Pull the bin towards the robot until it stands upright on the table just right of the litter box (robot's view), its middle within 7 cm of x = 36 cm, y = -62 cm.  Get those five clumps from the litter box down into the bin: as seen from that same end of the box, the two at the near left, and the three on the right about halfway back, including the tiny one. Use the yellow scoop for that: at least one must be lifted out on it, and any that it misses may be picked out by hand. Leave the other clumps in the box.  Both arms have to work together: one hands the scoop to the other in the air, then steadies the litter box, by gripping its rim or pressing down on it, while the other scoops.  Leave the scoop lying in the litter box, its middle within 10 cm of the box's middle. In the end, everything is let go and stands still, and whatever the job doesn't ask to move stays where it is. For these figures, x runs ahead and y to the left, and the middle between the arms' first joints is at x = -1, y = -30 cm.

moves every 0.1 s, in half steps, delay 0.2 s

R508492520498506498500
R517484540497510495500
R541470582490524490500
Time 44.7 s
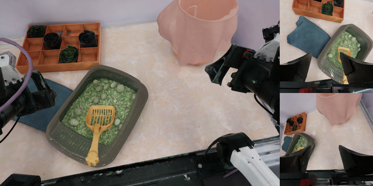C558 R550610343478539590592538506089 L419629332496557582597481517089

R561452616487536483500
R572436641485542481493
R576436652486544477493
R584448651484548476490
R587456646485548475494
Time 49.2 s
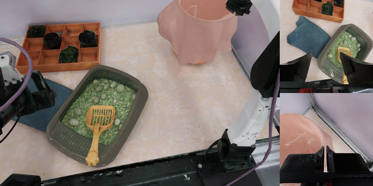C558 R581617416537566566584507446004 L419629332496557582597481517089

R497534504493498503497
R496534501493500505497
R496534501493500505497
R496534501493500505497
R496534501493500505497
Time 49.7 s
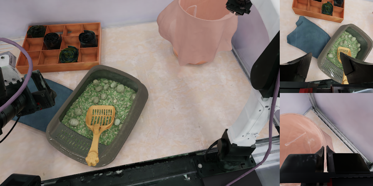C558 R582617417537565566584506447004 L419629332496557582597481517089

R496534501493500505497
R496534501493500505497
R496534501493500505497
R496526491491500504497 L502512480489494504500
R493520482487502504497 L502526462478490510500
R487508463489502504497 L524532442469492514490
R481496443491504504497 L542526433464496515490
R468496406491504504497 L559518430465500513485
R459496369491506502497 L565516431465500511491
R445498344489502502497 L567520432463500511486
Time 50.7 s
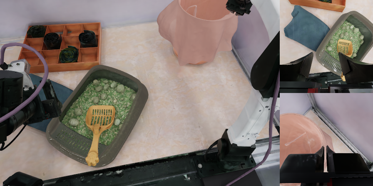C558 R582617416538565566584506446004 L426632324496567574598489515079

R441500337487500502497 L571518432465502509491
R446498351491502502497 L572516435465502509487
R452498360493504503497 L574516437468502508492
R458496382 L566510446472502507490
R463496399500504502497 L558508452476502507494
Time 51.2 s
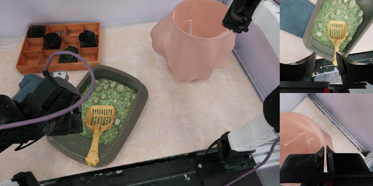C558 R573617391538567564584504446004 L445637312500582557600497504059

R472496427501504504497 L543506466482500507493
R480496445503502505497 L536502474487502504500
R487494465 L516500483491498502500
R491494476 L502498488495498503500
R491494482 L496496491
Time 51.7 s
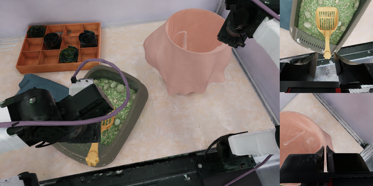C558 R567617378537568564585504447004 L457639306500588547600500500049

R493494484 L495496493
R493494484 L495496493
R493494484 L495496495
R493494484501502504539 L495498495
R495494485501500504539 L495500497
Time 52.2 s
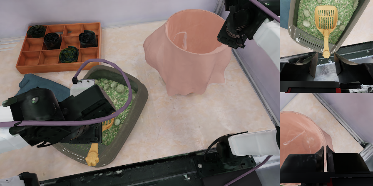C558 R567617377537568564584504447004 L458638305500589546600500501049

R496496487502500502532 L496500497
R502498492
R500504498
R502506500
R502506502
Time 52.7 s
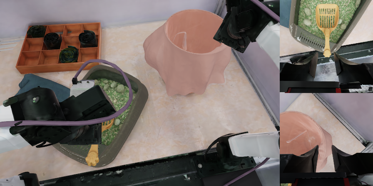C558 R566615375536567565584508446042 L457638304498589545600502501049

R502504502
R502504502
R502504502
R502504502
hold
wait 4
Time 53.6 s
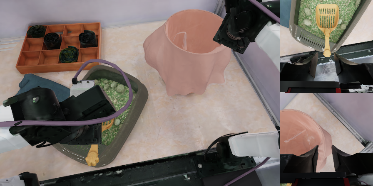C558 R566617375536568564584506446042 L457638304498589545600502501049

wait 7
L516524493477506491500
L534548484456514485500
L534584493436512485500
L526610503427510490500
L509610504444508495500
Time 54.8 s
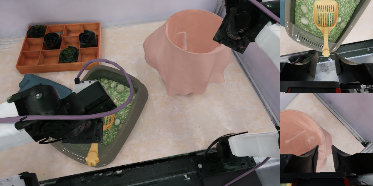C558 R566616375536568564584506446042 L459641305500593537600499501049

L498596498464506499500
L496562487482508498500
L497540485490506498500
L495528483490506498500
L492522480490504500500
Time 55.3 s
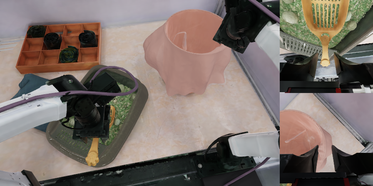C558 R566616375536568564584506446042 L459657307498599513600501502049

L492516480490504500500
L494514480490504500500
L494514480490504500460
L493514482490504500460
L491514482490502500464
